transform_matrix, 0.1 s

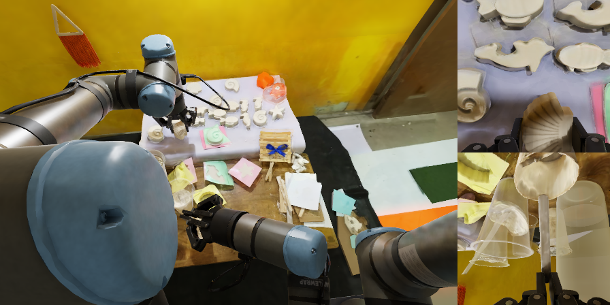R 297 119 168, 41 73 -55, -88 47 -5, 8. L 625 149 96, 0 0 -100, 0 -100 0, 47. Camera 128 33 732, 52 -6 -85, -11 -99 0
right matrix: -0.220 -0.883 0.414 0.297 -0.501 0.467 0.729 0.119 -0.837 -0.047 -0.546 0.168; gripper: 0.008
left matrix: 1.000 -0.002 -0.001 0.625 -0.002 -1.000 0.002 0.149 -0.001 -0.002 -1.000 0.096; gripper: 0.047

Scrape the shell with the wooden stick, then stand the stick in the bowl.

right matrix: -0.266 -0.866 0.422 0.294 -0.464 0.499 0.732 0.123 -0.845 -0.001 -0.535 0.170
left gripper: 0.008
